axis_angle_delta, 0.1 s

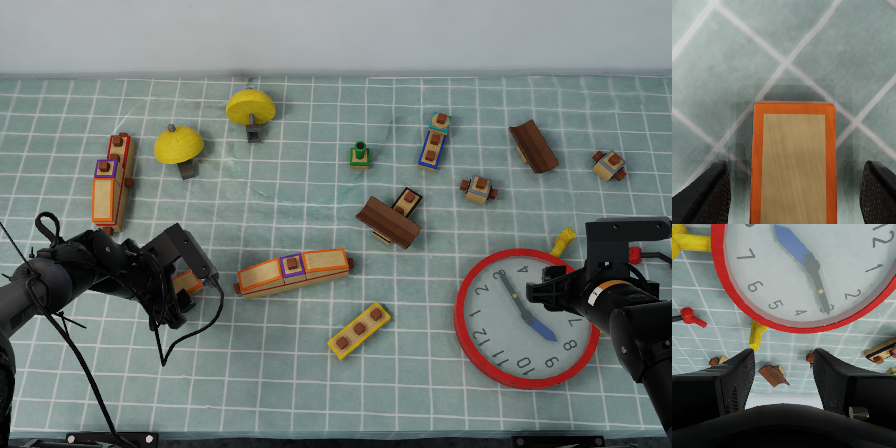R 234 -297 138, 52 -3 -85, -1 100 -4, 47. L 251 236 19, 16 -21 -97, -80 -60 0, 54. Camera -7 -3 852, 40 0 -92, 1 -100 0

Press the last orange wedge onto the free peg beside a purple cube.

right position: 0.2 -0.2 0.7; rotation: -0.07 -1.00 -0.01 1.5; gripper: 4.8
left position: 0.0 0.0 0.0; gripper: 5.1
